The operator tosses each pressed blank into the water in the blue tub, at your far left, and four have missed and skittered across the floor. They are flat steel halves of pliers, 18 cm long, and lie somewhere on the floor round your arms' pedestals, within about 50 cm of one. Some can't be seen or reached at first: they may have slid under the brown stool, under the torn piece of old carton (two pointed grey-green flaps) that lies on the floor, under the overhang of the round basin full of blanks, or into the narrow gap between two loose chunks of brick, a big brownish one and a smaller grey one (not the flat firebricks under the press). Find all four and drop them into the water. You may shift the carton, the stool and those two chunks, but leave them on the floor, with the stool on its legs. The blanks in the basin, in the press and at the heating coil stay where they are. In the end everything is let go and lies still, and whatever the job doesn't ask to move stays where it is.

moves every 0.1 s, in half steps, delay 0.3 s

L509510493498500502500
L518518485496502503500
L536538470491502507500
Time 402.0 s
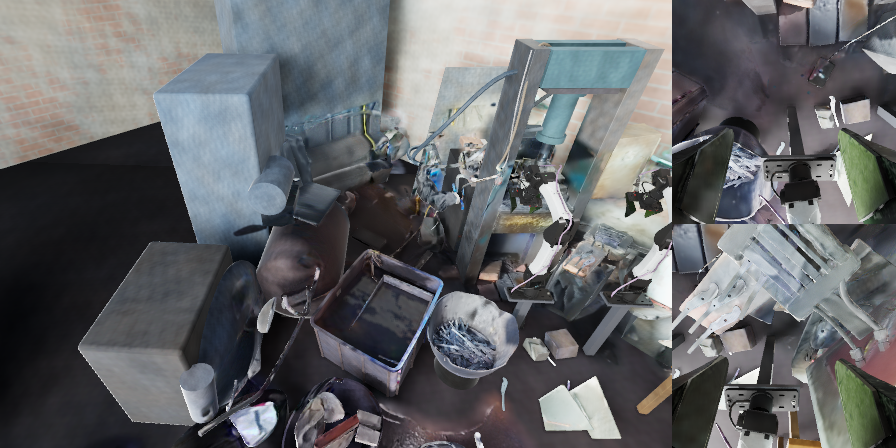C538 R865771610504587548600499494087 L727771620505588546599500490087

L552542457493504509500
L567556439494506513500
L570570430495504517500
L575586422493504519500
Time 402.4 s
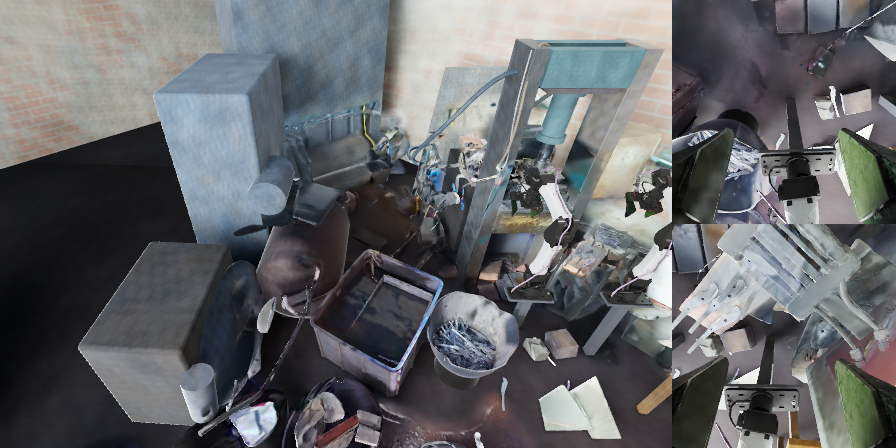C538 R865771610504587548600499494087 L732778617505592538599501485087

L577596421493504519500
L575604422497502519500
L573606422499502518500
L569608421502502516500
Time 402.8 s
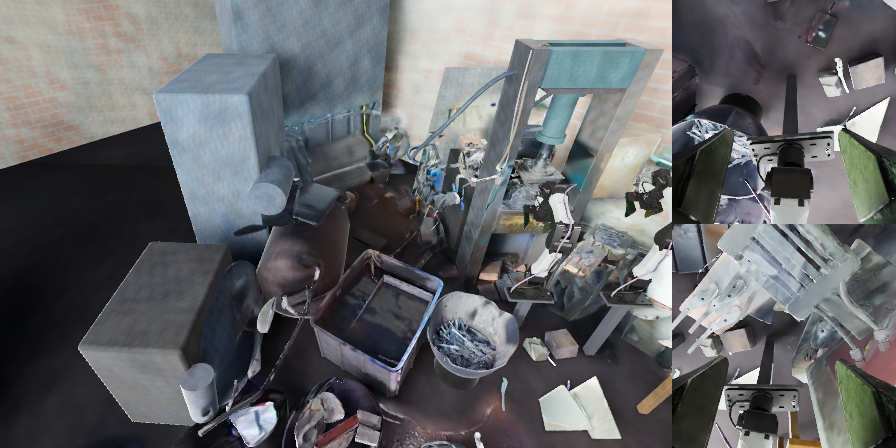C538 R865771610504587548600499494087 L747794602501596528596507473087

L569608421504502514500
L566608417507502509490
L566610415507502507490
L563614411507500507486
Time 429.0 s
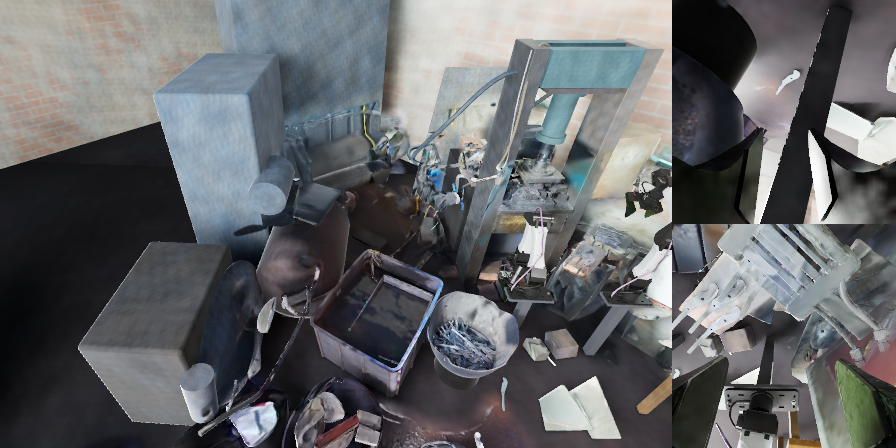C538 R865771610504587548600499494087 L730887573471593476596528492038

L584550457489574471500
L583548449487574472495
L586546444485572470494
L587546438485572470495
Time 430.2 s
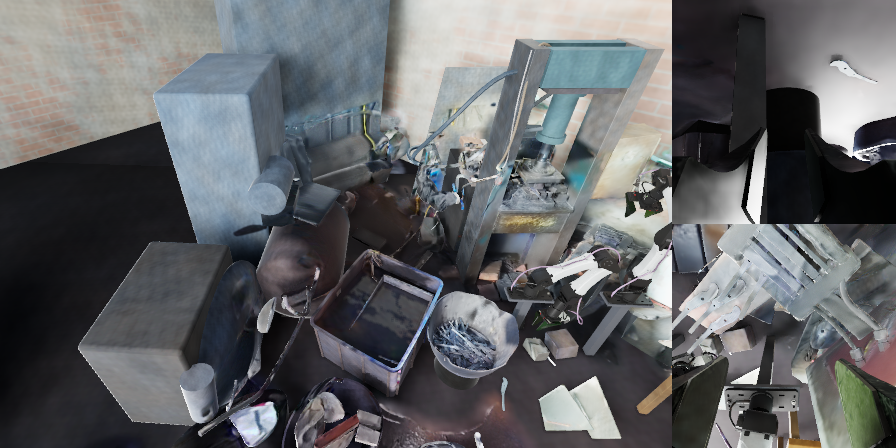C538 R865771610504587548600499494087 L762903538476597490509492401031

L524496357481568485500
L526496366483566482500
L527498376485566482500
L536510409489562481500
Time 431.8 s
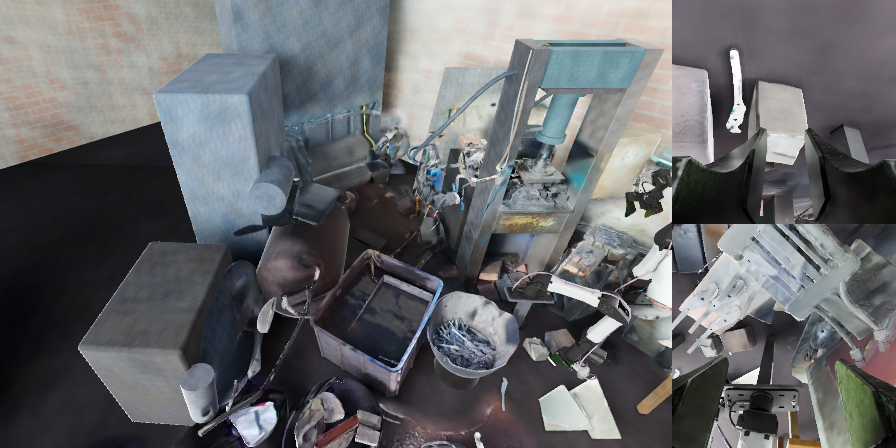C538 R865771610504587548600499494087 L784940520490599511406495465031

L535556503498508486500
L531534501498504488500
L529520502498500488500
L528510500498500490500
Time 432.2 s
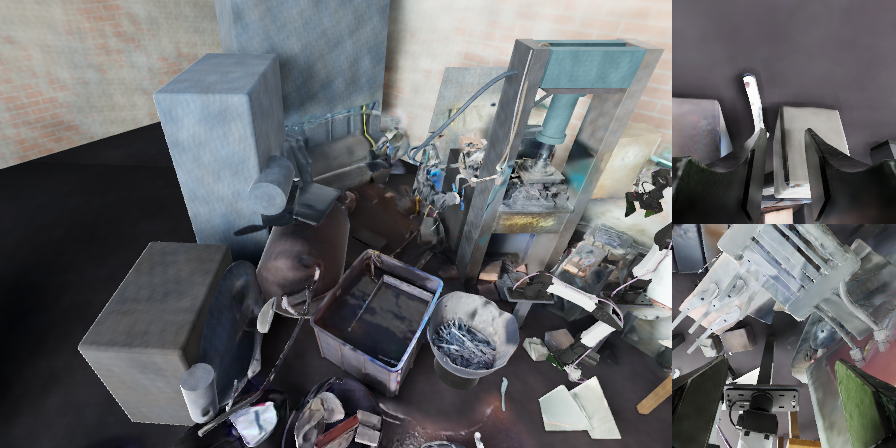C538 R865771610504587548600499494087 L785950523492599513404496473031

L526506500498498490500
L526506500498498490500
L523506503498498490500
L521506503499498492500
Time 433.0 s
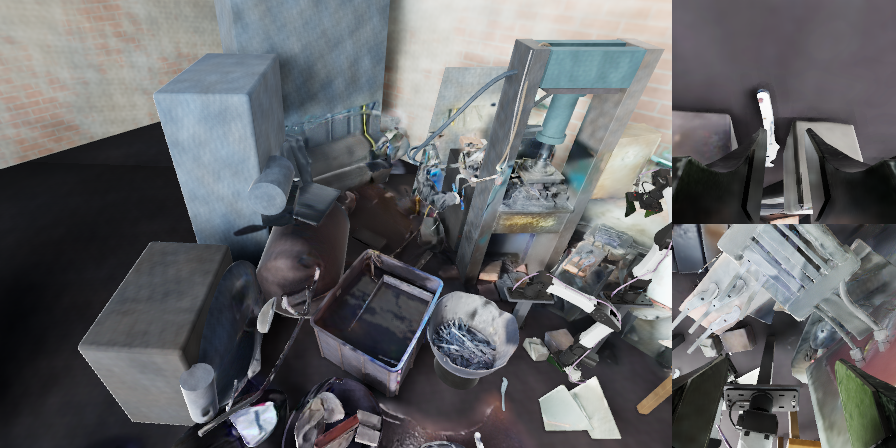C538 R865771610504587548600499494087 L789952523496599512404500473031

hold
L496500501
L496500501
L496500501
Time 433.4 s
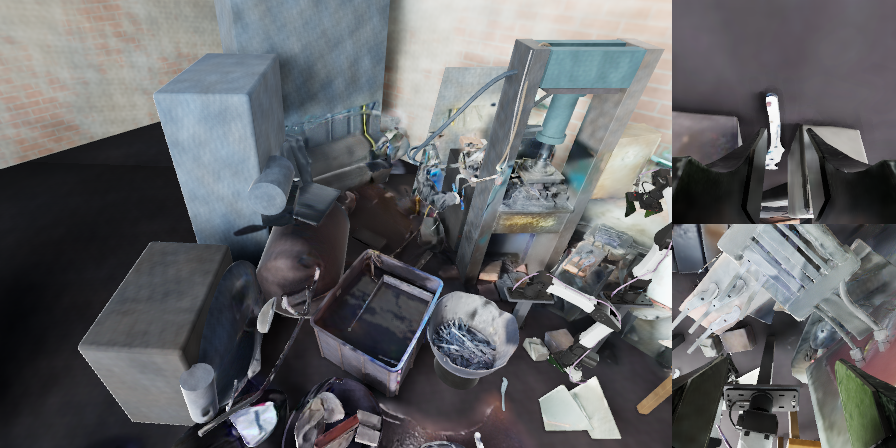C538 R865771610504587548600499494087 L790952523498599512404501473031

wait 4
L504504501500500502495
L514508502501500504495
L514508502
L511508504
L499510508503500506500
L491508509503502508500
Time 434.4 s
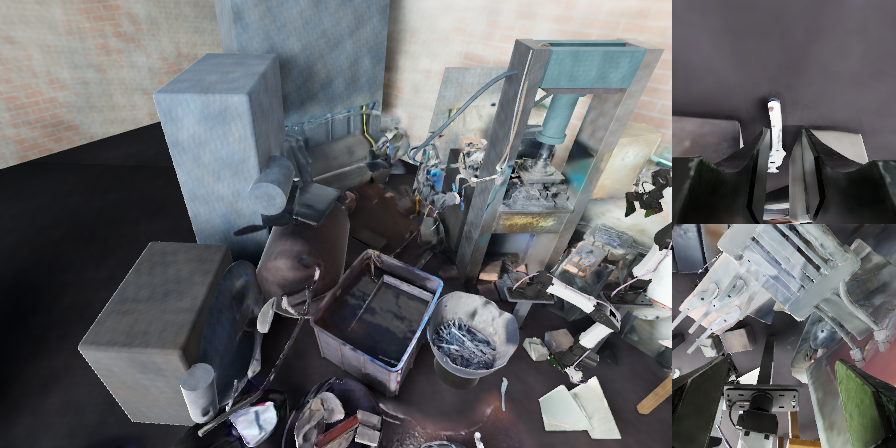C538 R865771610504587548600499494087 L792954522499599511404502473027

L488508512503502508500
L489506510503502508500
L495508507503502508500
L497508507503502506500
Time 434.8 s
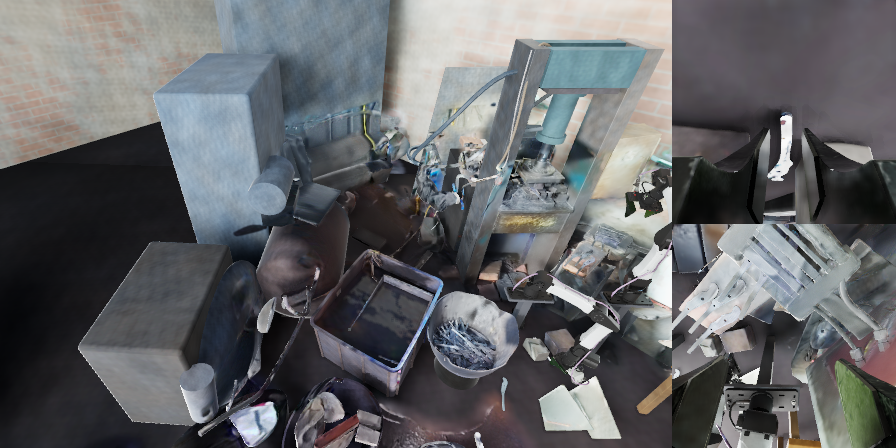C538 R865771610504587548600499494087 L792956523499599511404502472027

L495506507503502506500
L493506507503502506500
L493508507503502506500
L493508507
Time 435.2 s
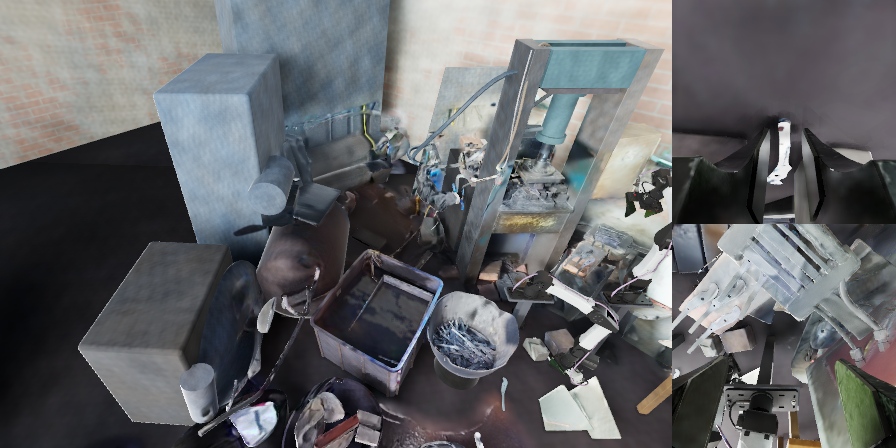C538 R865771610504587548600499494087 L792957523499599511404502472027

L493508507
L493508507
L493508507
L495508507
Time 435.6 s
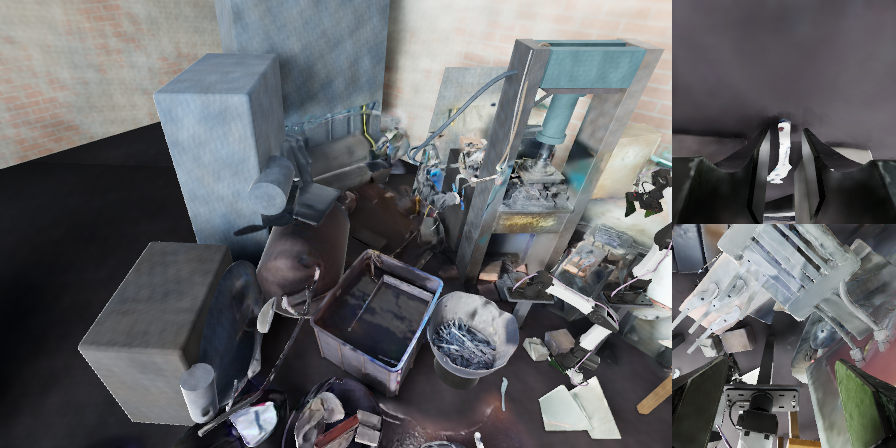C538 R865771610504587548600499494087 L792957523498599512404501472027

L495508507
L495508507
L495508507
L495508507
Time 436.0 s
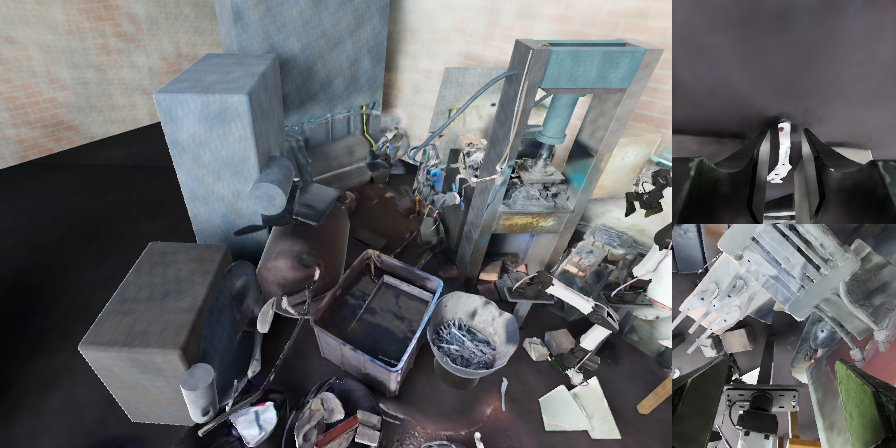C538 R865771610504587548600499494087 L792957523497599512404501472027

L495508507
L495508507
L495508507
L495508507
L495508507
L493508507500502502474
L495508507500502502473
L495506505498502502487
L500500500500500500490
L500500500500500500490
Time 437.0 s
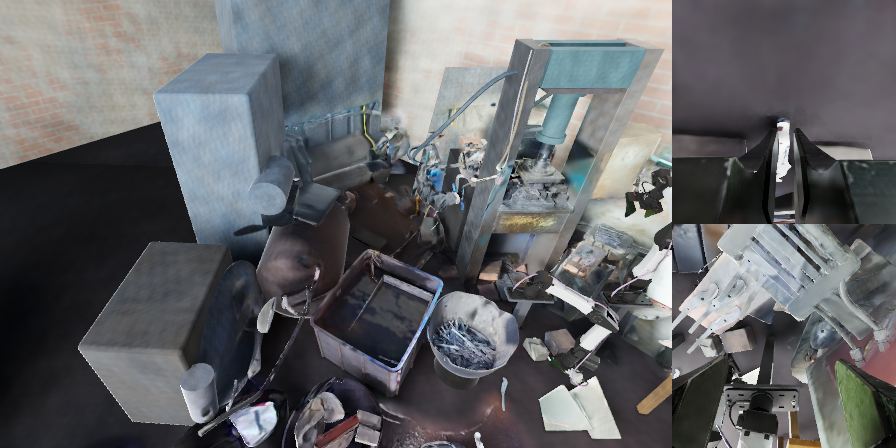C538 R865771610504587548600499494087 L792957523497599513404500472010

L498500500500500500490
hold
L498494502
L498490502
L498480500
L504470497
L506452497
L518434487
L520412485
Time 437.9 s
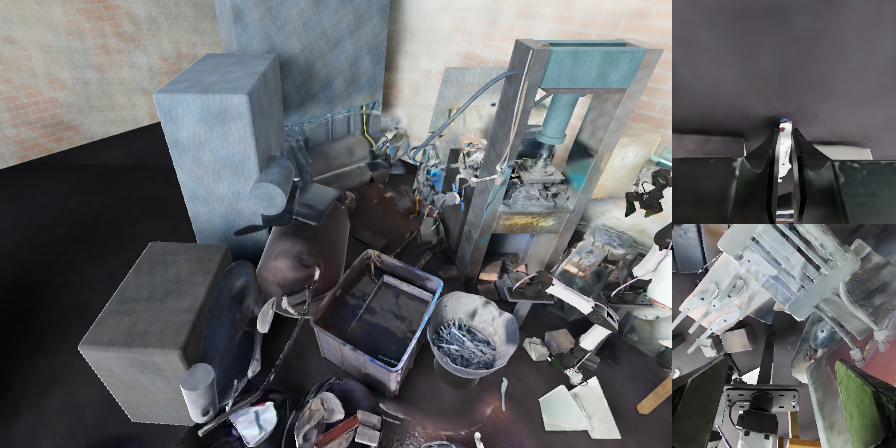C538 R865771610504587548600499494087 L790957524496599513404500473010

L524400482
L526394482
L527392480
L513386490504490499490
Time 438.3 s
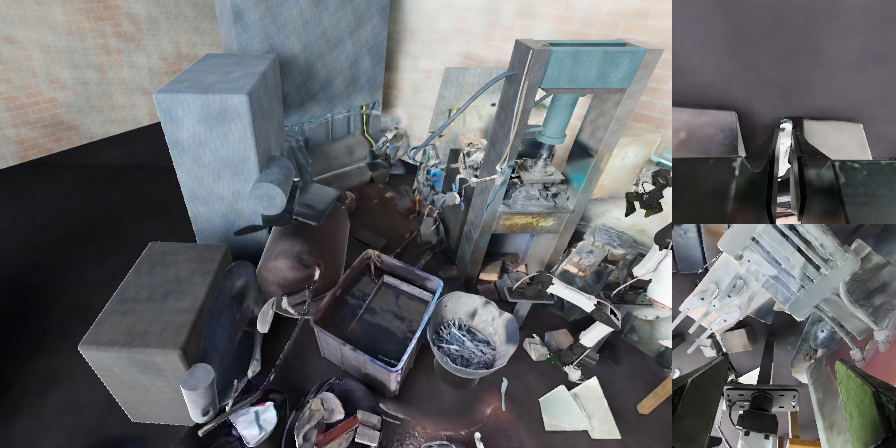C538 R865771610504587548600499494087 L789949525496599514403500474010

L498382500510484502490
L465370524525474506490
L438360546538464510490
L415350568552458510490
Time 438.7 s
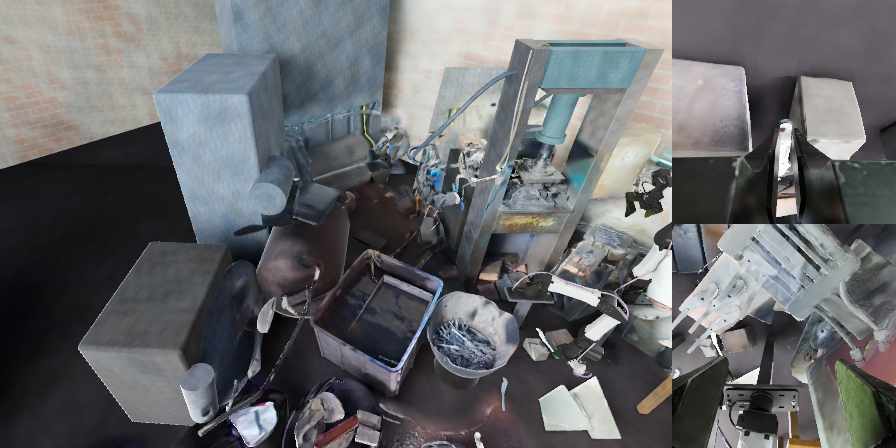C538 R865771610504587548600499494087 L789935525496599514404500472010

L401342578560456509490
L400336588568456506490
L402330596571458503490
L409326603575458499490
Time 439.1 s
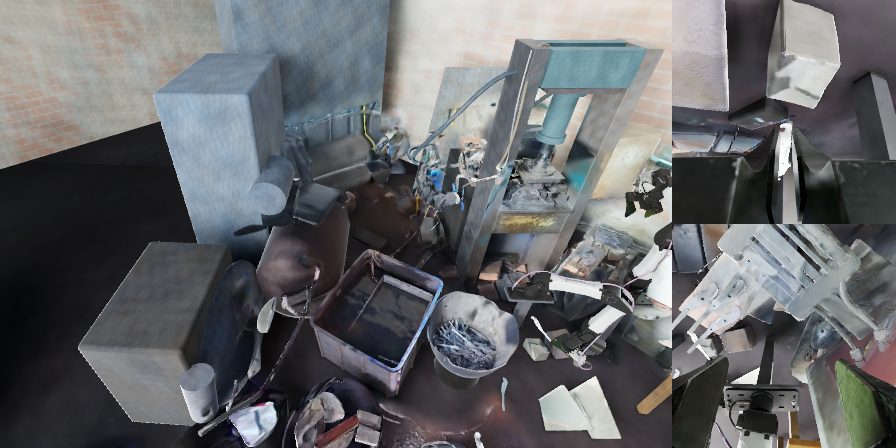C538 R865771610504587548600499494087 L777915535486593534412503454010

L412322609576460496490
L417330616573462499490
L422338621571462501490
L430368620558462507490
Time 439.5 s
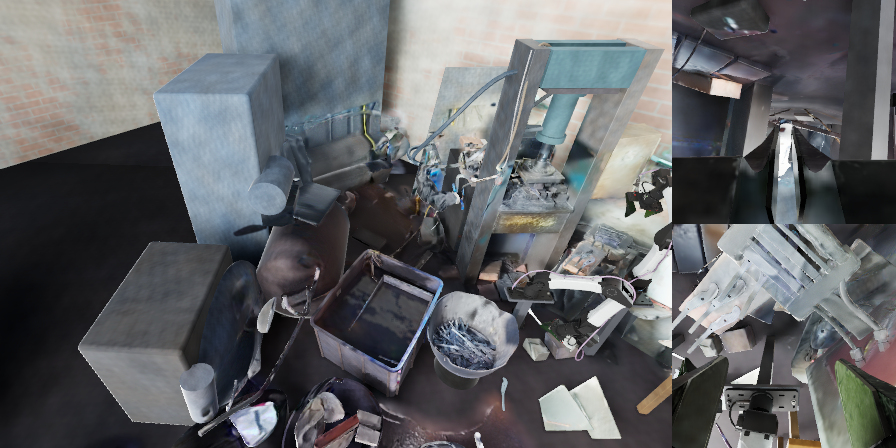C538 R865771610504587548600499494087 L765897547478581554421518441010

L439392613546464511490
L441426604529464516490
L443448600517462520490
L438470595503462520490
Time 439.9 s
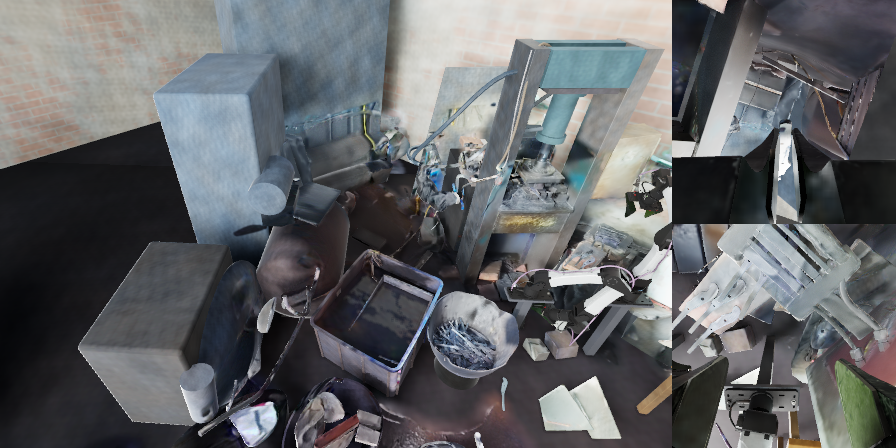C538 R865771610504587548600499494087 L754883564463565566436534431010

L433486591495464521490
L420486581487468522490
L410484575483468523490
L396464559479468523490
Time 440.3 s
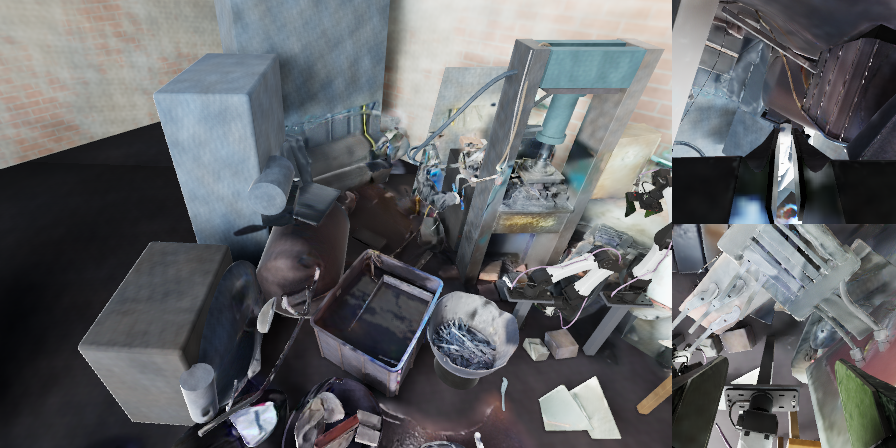C538 R865771610504587548600499494087 L742881580439561550463534413010

L388446550479466521490
L384424536478462518490
L388408534482460513490
L388404534487458508490
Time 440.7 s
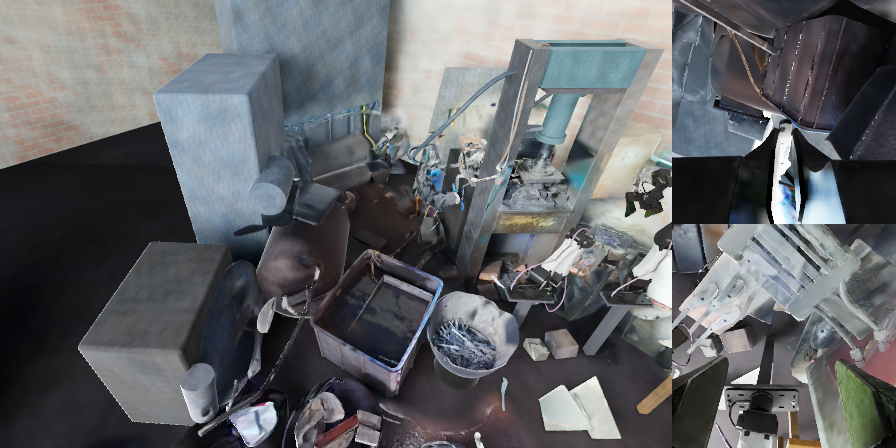C538 R865771610504587548600499494087 L727881587425560526486524404010

L381400527487456506490
L367400519484454504490
L359398516484452500490
L348400513490454498490
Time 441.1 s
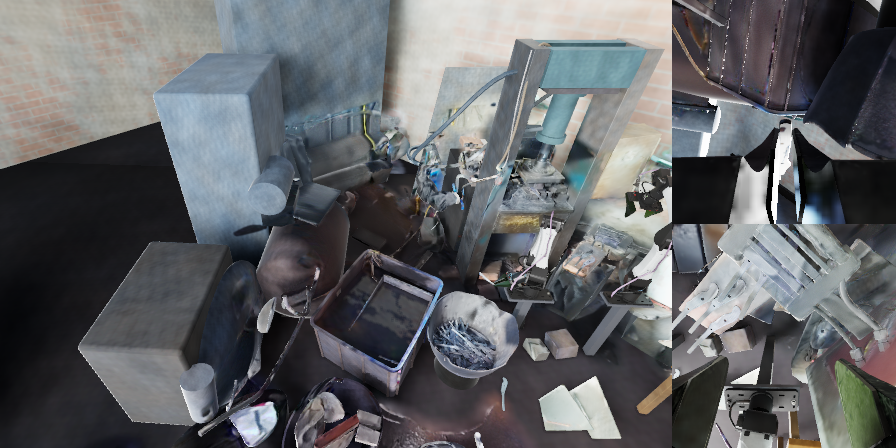C538 R865771610504587548600499494087 L705870592423563495525522406010

L341400517495454495490
L337402505499458494490
L336408497500460490490
L338418489506464487490
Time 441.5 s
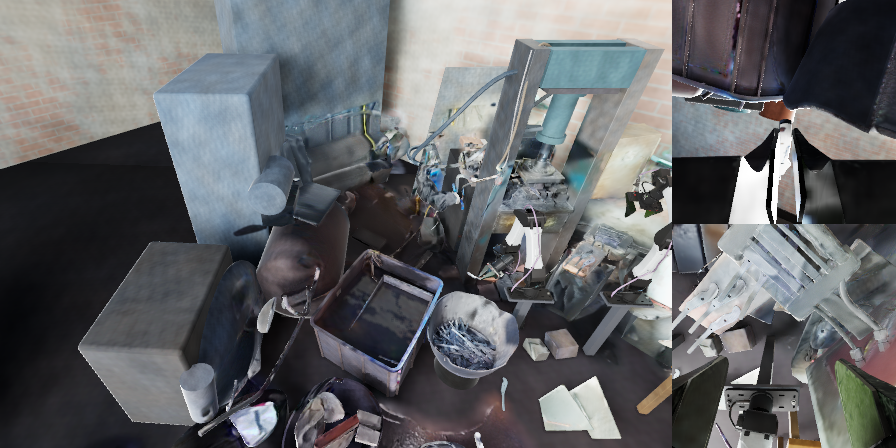C538 R865771610504587548600499494087 L684861594430566473553523418010

L338422487512464484490
L339432482516468483490
L341448478518468483490
L349472465517472481490
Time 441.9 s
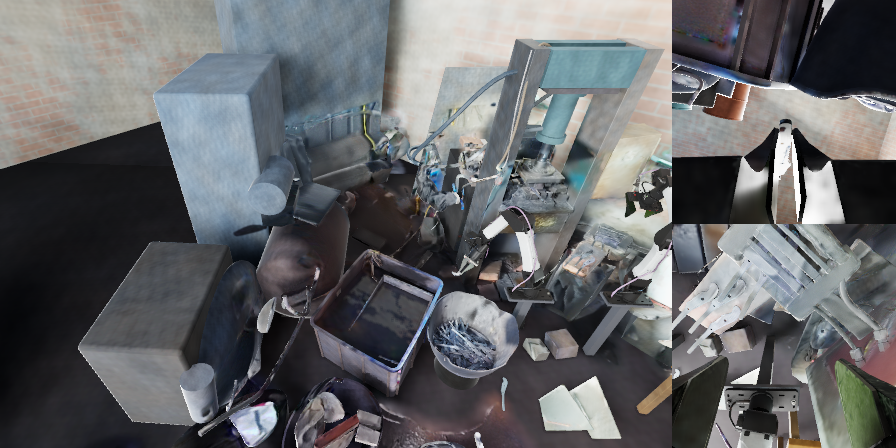C538 R865771610504587548600499494087 L654851593442571460575527439010

L354486458519472481490
L359490453522474484490
L361490453524476488490
L378490454525480492490
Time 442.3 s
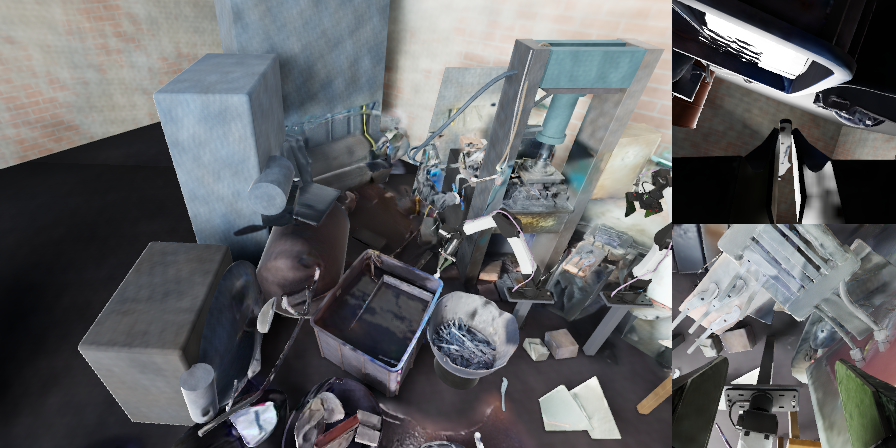C538 R865771610504587548600499494087 L625845589453579460586531461010

L392494454525484494490
L417494462522490497490
L435494470518494497490
L456490480514498498490
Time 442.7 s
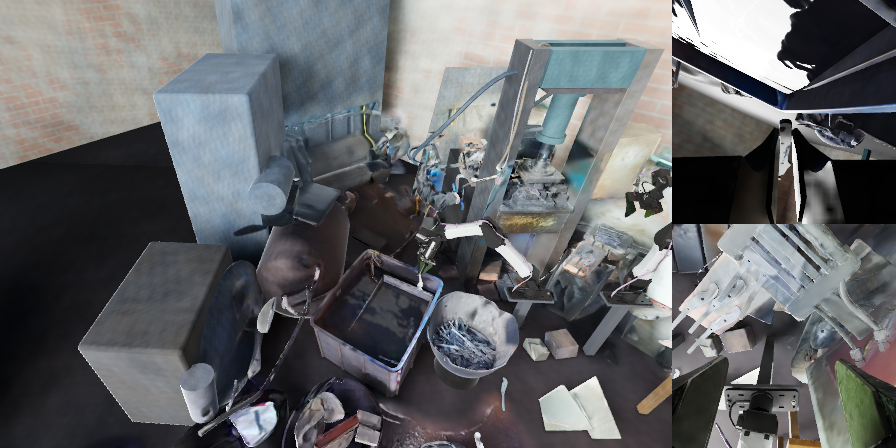C538 R865771610504587548600499494087 L598846580459585466591536481010

L468488491512500500490
L483484497508502499490
L490482500
L492480501
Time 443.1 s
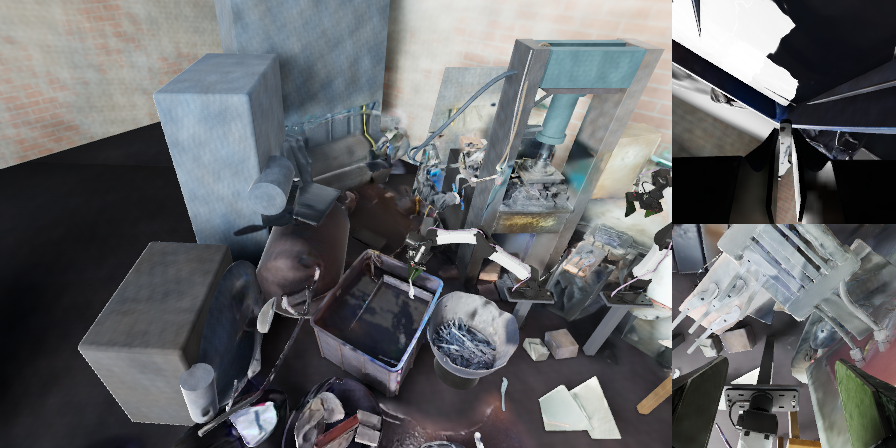C538 R865771610504587548600499494087 L590847576461587470592537488010

L494480501
L494480501
L492480499
L492480499
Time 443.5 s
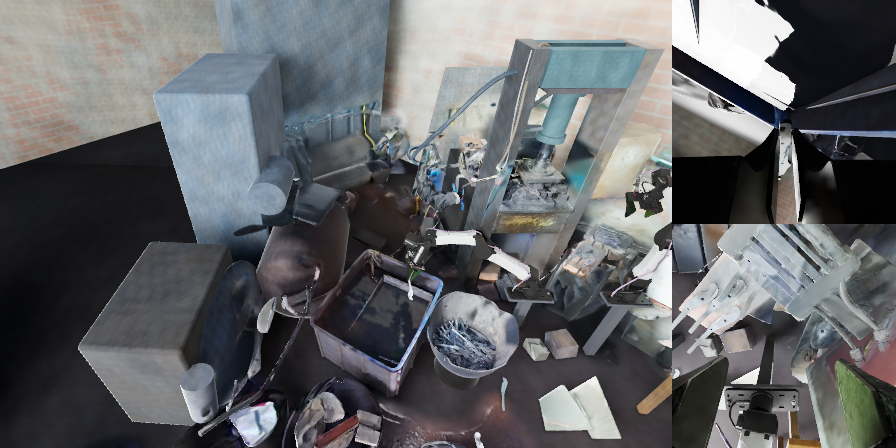C538 R865771610504587548600499494087 L590847576462588472593536488010

L492482499
L494486499
L498492498
L500496500
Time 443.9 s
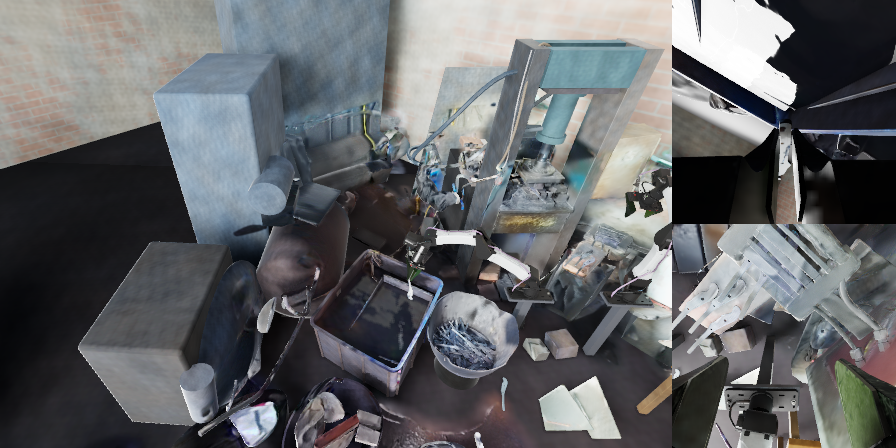C538 R865771610504587548600499494087 L590846576461588473592536487010

hold
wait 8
R489508494497494496500 L500498500500498500533
R477518485493488495500 L500496500500498500533
R455536469486476490500 L500496500500498502526
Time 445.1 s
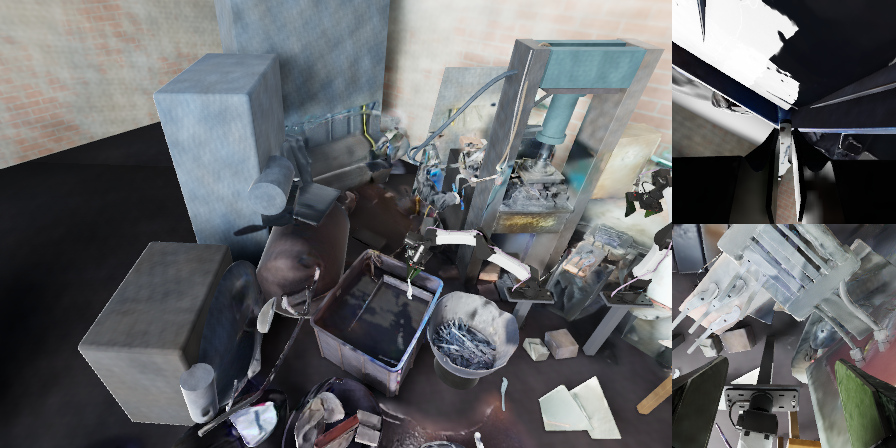C538 R865771610504587548600499494087 L589845576461588473592537487013

R442546454483468482500
R425560435480452475500 L511496494
R420572425479444471500 L520486487500496498500
R416586416477434469500 L535474464503488495500
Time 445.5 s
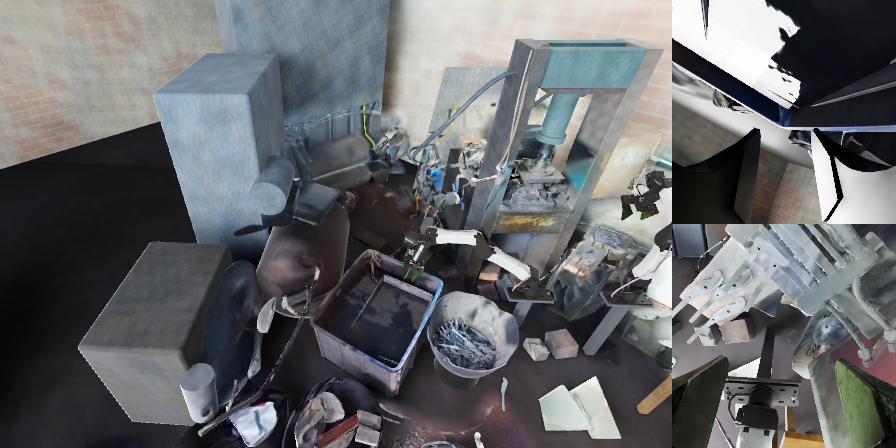C538 R857777607501591541600497505087 L589844576460588473592537487042

R418592416477430469500 L538448445510480498500
R420596413477426471500 L555446412518464497500
R422598413478426473500 L568460388523452492500
R427600410480426477500 L588482373528444487500
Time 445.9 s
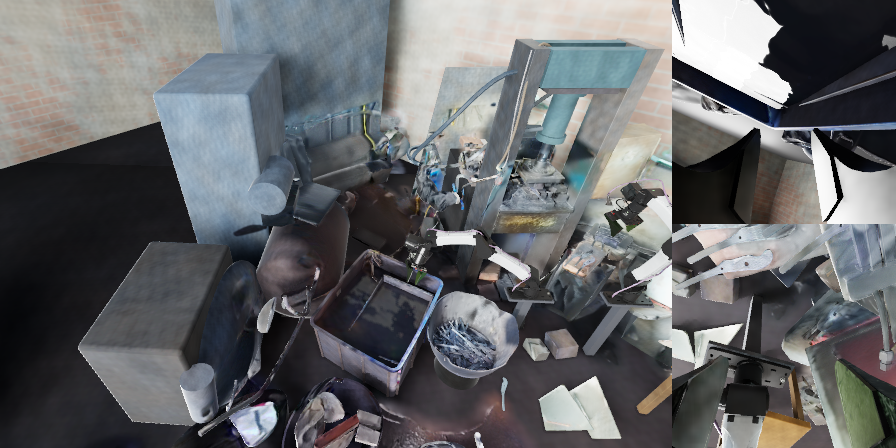C538 R838793591499597525587489547087 L596846570469590470595529491042

R427602408481426481500 L605498368530438483500
R429606406483426482489 L620504372529438481500
R427608406484428486489 L621498380528436486500
R430616402482430487482 L622494386526438488500
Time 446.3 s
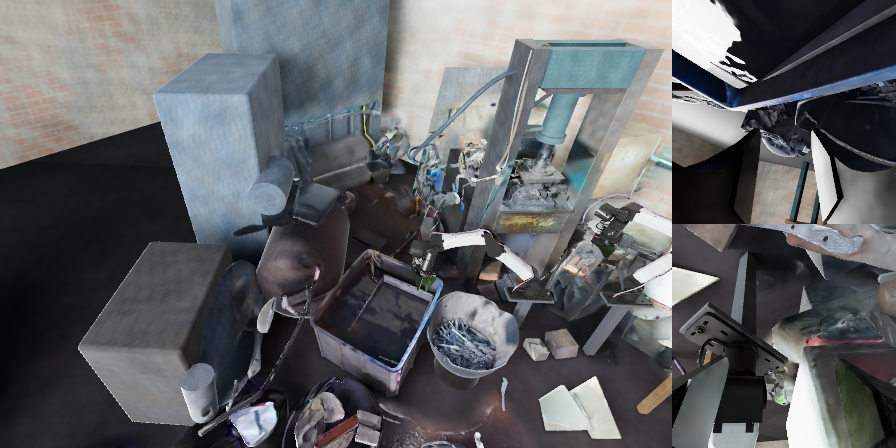C538 R823811575503599511554489583085 L609844547485595472595522521042

R429624396480432489488 L625494390527438490500
R438630388480432491482 L627498391525438492500
R445632383479432493489 L629500393523436492500
R461636379477432495482 L630502397521436495500
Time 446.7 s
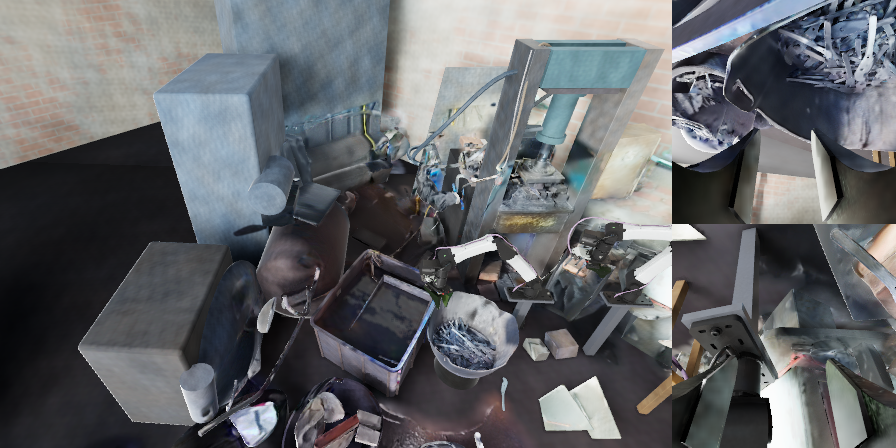C538 R812829559510599505510494599063 L627845523501598479584511553042

R473640377477430497488 L626504399520436497500
R491642376476428500482 L629504403518436499505
R501642374476426502489 L625504404516436501505
R515640374474424502482 L625504404515438504500
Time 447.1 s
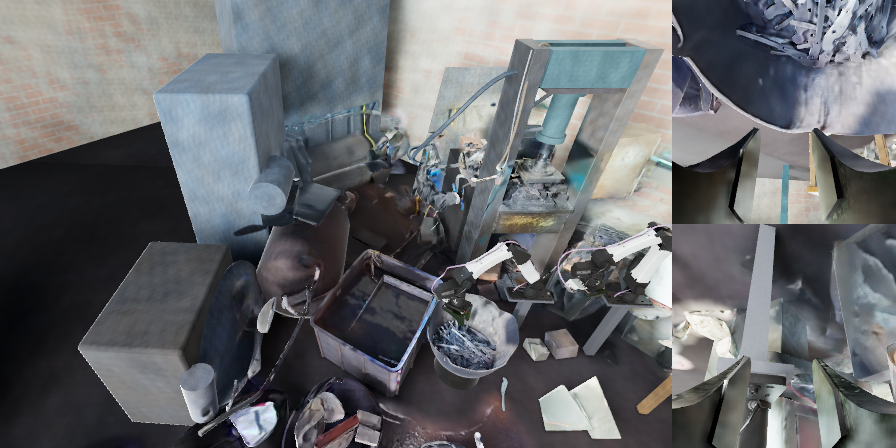C538 R806851540515599502469503595041 L649847502512599489561501579043

R523638373472424502488 L623502404511438504500
R537636373470424503482 L623508408509438507500
R545634376468424503489 L624512410507438507500
R554632378466422505482 L619532419507436507505
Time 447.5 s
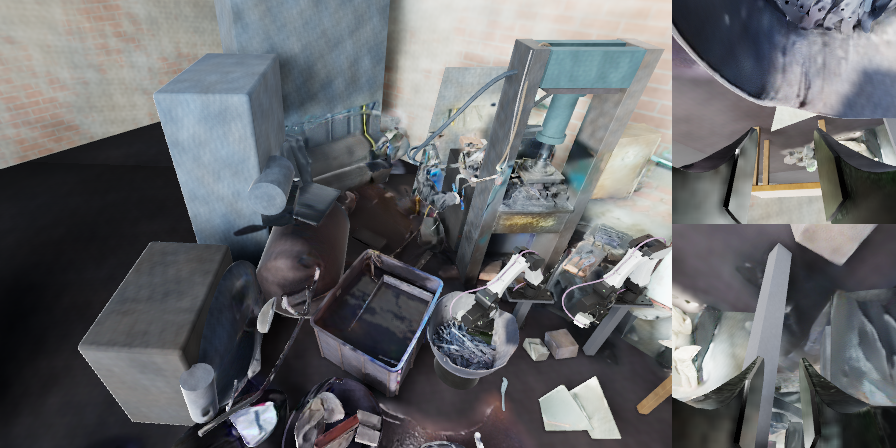C538 R809871522517599501436511576022 L668849484516599499534496594047

R554632380465420508489 L614552426507434507505
R546630378461420512500 L594586443509436507505
R537630371460420516500 L576612454511436506500
R539632371458420519500 L555642475509436507500
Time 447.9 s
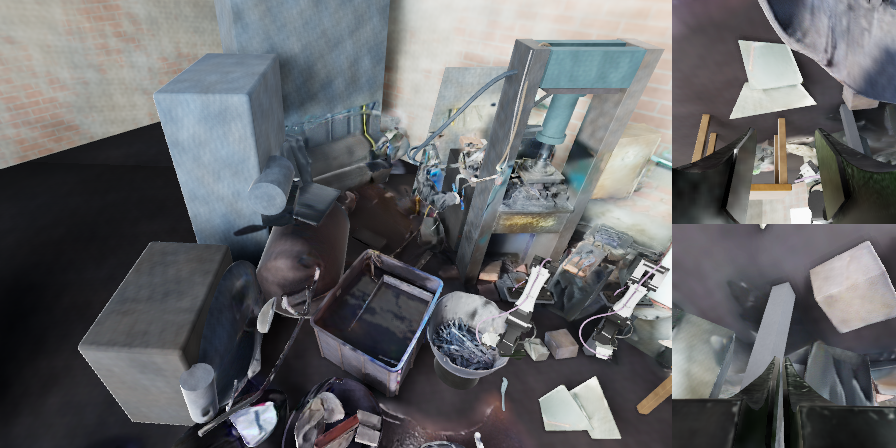C538 R819892505517599498410516539000 L691850467513599505500495600051

R543634376461420520500 L541660488507434507500
R551642397464430518500 L528674508507434507500
R552646415468440517500 L518682522505434507500
R540638445478458514500 L505684534501436504500
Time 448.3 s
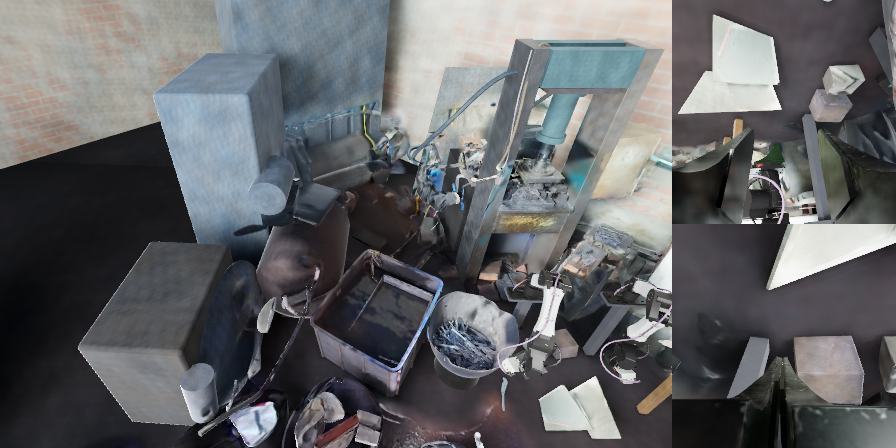C538 R827914487511599488401511494000 L706869461511598514467491594053

R532628469483472511500 L498682541496436503500
R518604485491486507500 L490684552494438501500
R510590498495494505500 L489684562494438499500
R505570507 L491682572493440497500
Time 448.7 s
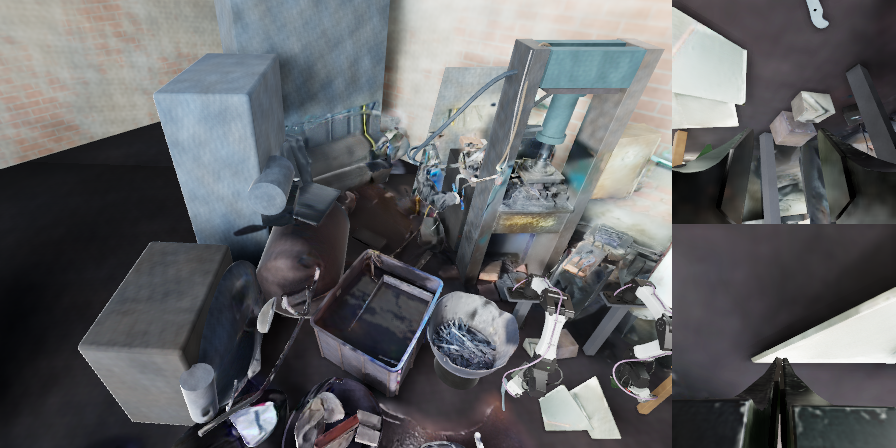C538 R836940475511597478406503466000 L711900466507598519438490578053

R504560514 L490678578491442497500
R505538519 L487662571490450498500
R503522520 L485646557488458500500
R503512520 L482620539488470502500
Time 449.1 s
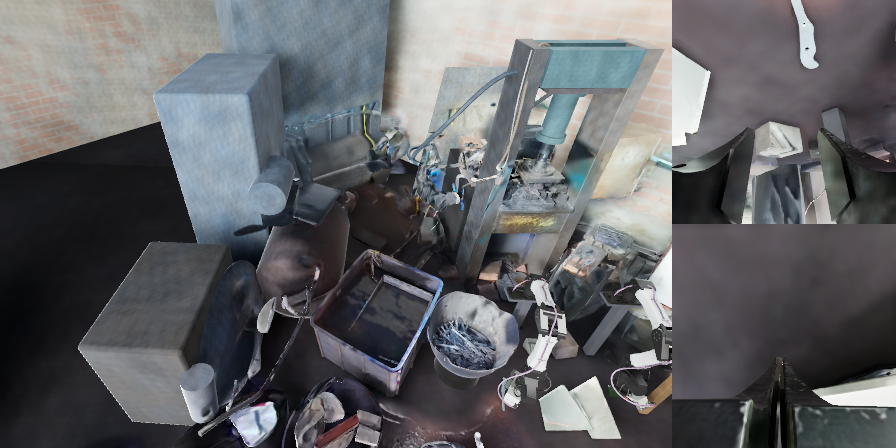C538 R837950473510596474407500464000 L713927478507598520420494559053

R503510518 L483600531488480504500
R503510518 L484578527492488503500
R503510518 L486564528496492503500
R503508518 L490544526
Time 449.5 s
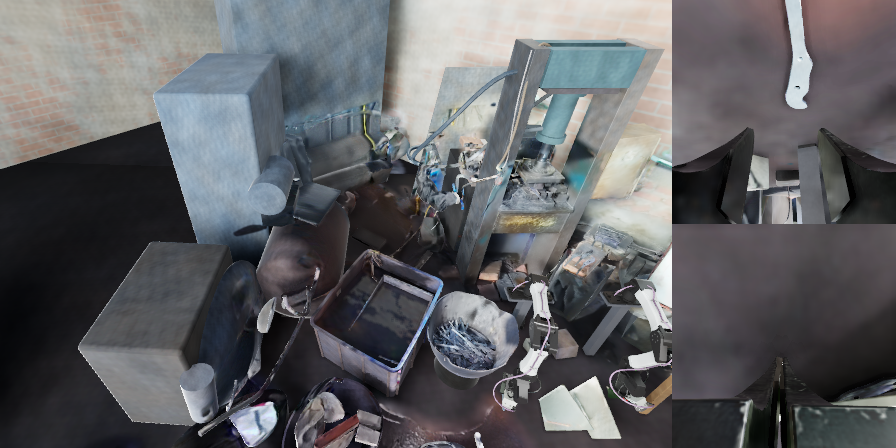C538 R837951474510596474407500464000 L713945484506599515412498548053

R500506516 L492526526
R499502508 L494514525
L494512523
L494512525
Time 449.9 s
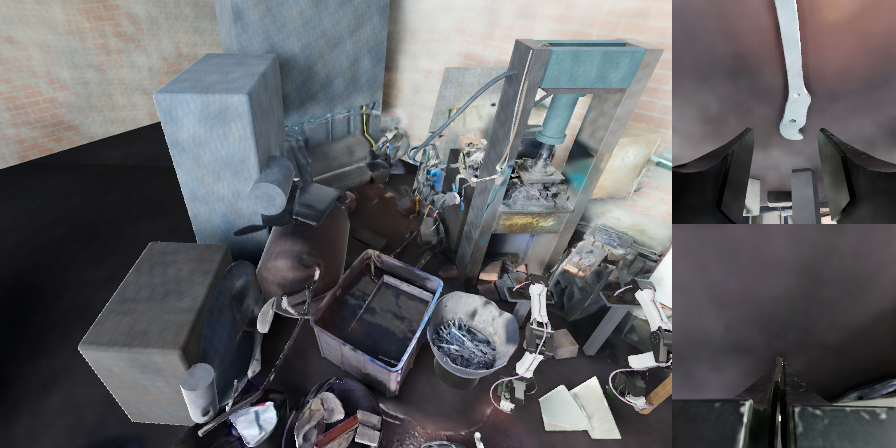C538 R837952476510597476407500464000 L712951485505599513411499546053

L494512525
L496512525
L497508521
L498504512
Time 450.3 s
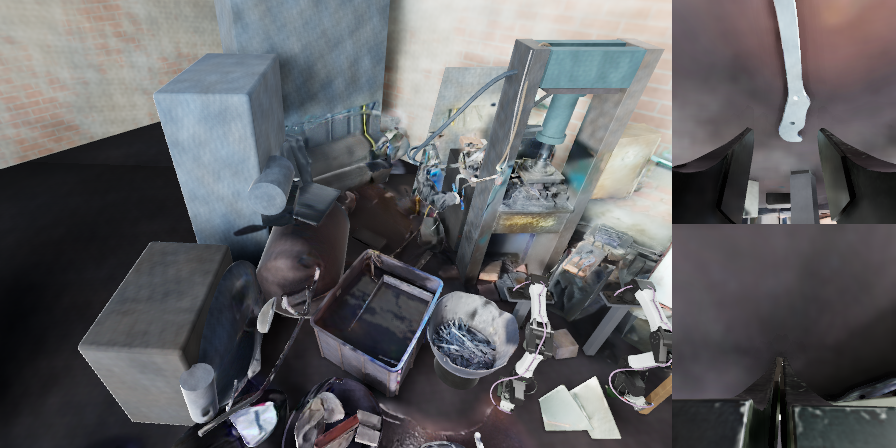C538 R837952476509597476407500464000 L712951485505599513411499546053

L496500503
hold
hold
hold
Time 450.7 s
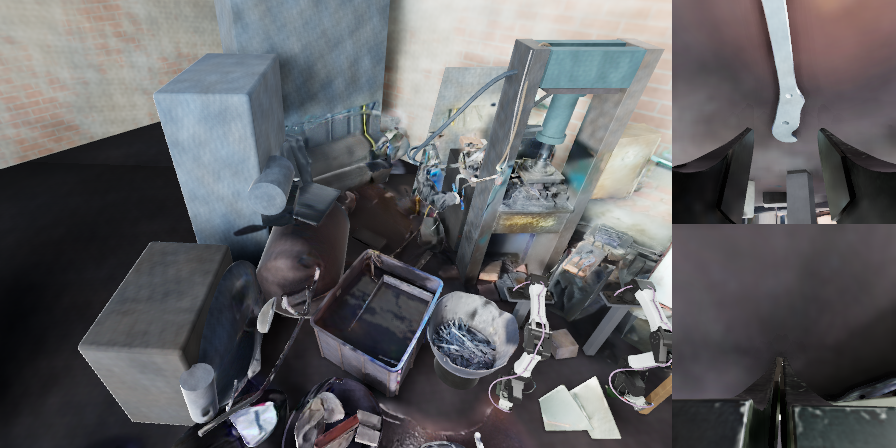C538 R837952476509597476407500464000 L712952488505599514411498545053

hold
R484500502 L498502498502502500500
R470500503 L497504496
R456500505 L495508497504502499505
R450500506 L499508504506504499505
R446500504500494500500 L504510514510502496500
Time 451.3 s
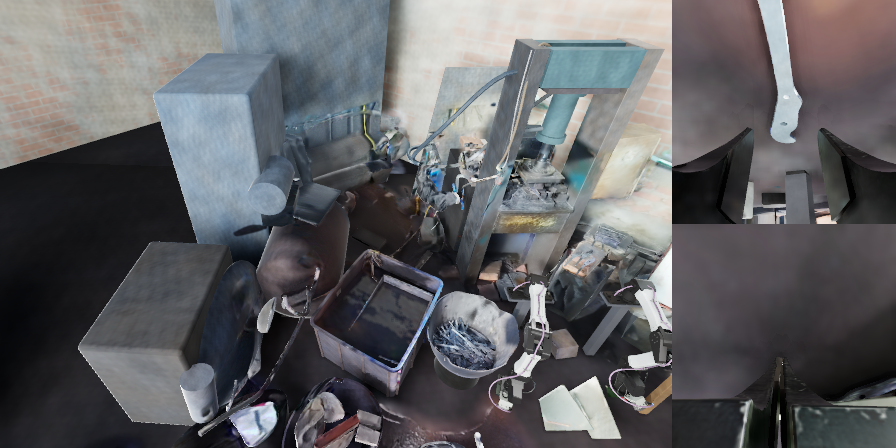C538 R836952476509597476407500465000 L711953486504599514411497545053

R438500504500490502500 L507508521512502496500
R414500505503492508500 L510508523512502496500
R390502509504494516500 L510506523510502496500
R368504510506496525500 L509504521510502496500
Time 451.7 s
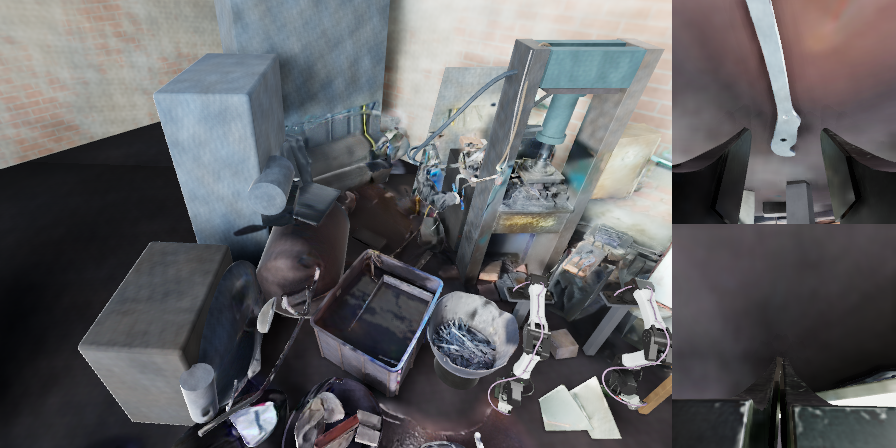C538 R833952476516595474406506465000 L710955484503599512411497546058

R500500500500500500500 L500500500500500500500
R500500500500500500500 L500500500
R508500497
R501500496
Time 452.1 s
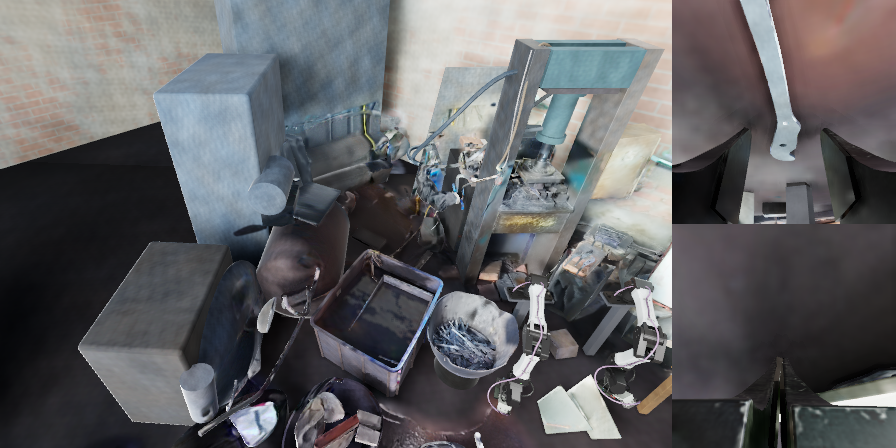C538 R828952478522594474406512467000 L710956485504599513411497546058

hold
hold
hold
R509502507507504505500
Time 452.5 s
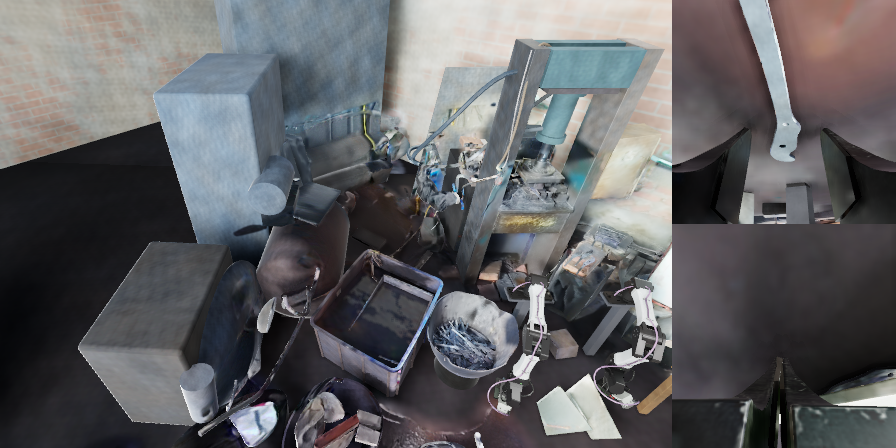C538 R828952478520595474406511467000 L710956485503599513411497546058

R514504514514508512500 L501498504
R518506524524512523500 L503498504
R517508534531516528500 L500496502502500500500
R507508543535520533500 L500496498
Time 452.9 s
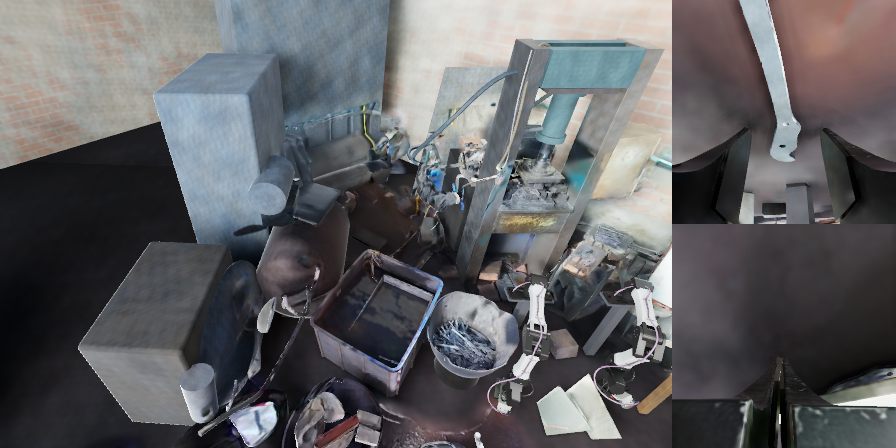C538 R829952477516596476405508469000 L710956485504599513411497546058

R495510557540524534500 L499496496
R485510557539524532500 L500496498502502500500
R480506556537522531500 L500496500
R476502554530512526500 L502496502504502499500
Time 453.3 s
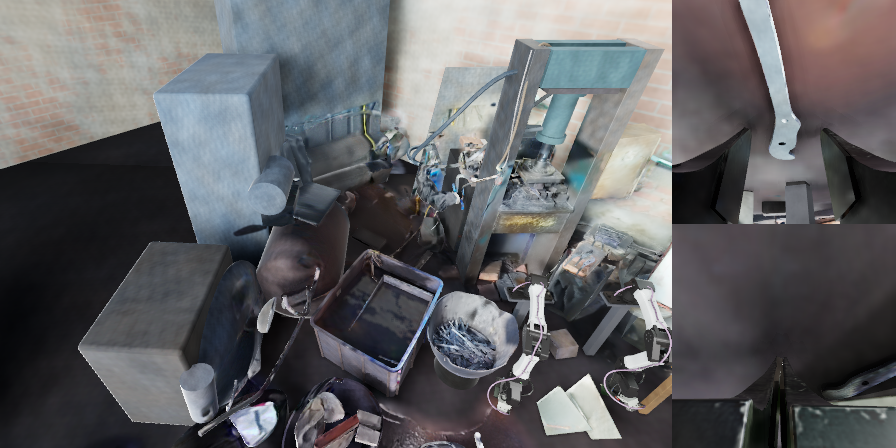C538 R832953480503599487404500474000 L710956486504599514411497546058

R473498551523502521500 L503496504
R473498547519496517500 L503498506506504497500
R474496540516492514500 L503498508506504497500
R473494537514490514500 L503498506506504497500
